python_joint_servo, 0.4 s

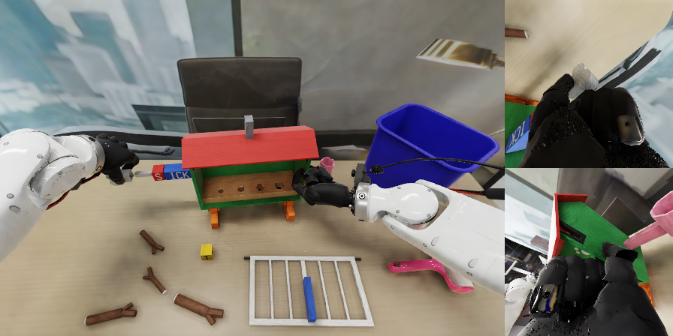R joints -44 -44 21 -70 -149 23 -33, 587 -140 159, 96 11 -25, 12 -99 0, 5, tips -12 -145 197, -11 -153 191, -21 -125 110, -6 -125 109, 8 -117 98. L joints 59 -50 -65 -84 70 -16 -43, 573 331 155, -1 0 -100, 99 11 -1, 20, tips -11 128 204, -2 155 195, -19 123 108, -9 124 94, 8 116 92. Camera 166 -8 612, 69 1 -72, 1 -100 0
right.servo_j([-0.767, -0.776, 0.360, -1.220, -2.592, 0.408, -0.573])
right.gripper.move(0.005)
right.move_thumb(-0.012, -0.145, 0.197)
right.move_index(-0.011, -0.153, 0.191)
right.move_middle(-0.021, -0.125, 0.110)
right.move_ring(-0.006, -0.125, 0.109)
right.move_little(0.008, -0.117, 0.098)
left.servo_j([1.037, -0.868, -1.135, -1.468, 1.222, -0.274, -0.750])
left.gripper.move(0.020)
left.move_thumb(-0.011, 0.128, 0.204)
left.move_index(-0.002, 0.155, 0.195)
left.move_middle(-0.019, 0.123, 0.108)
left.move_ring(-0.009, 0.124, 0.094)
left.move_little(0.008, 0.116, 0.092)

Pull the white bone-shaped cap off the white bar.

right.gripper.move(0.000)
left.servo_j([1.024, -0.853, -1.151, -1.483, 1.205, -0.286, -0.775])
left.gripper.move(0.000)
left.move_index(-0.002, 0.155, 0.196)
